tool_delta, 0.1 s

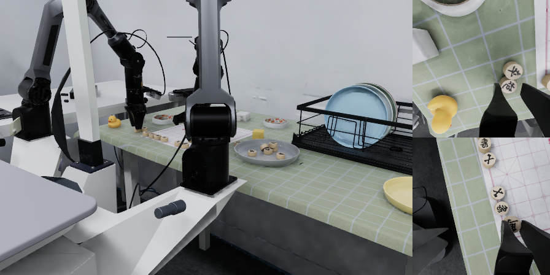R -40 325 1039, -22 92 34, 84 0 55, 23. L -243 345 1234, 0 100 0, 51 0 -86, 33. Camera 372, 0 30 95, 100 0 0

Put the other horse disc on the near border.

R496500505499500500493 L500500500500500500499
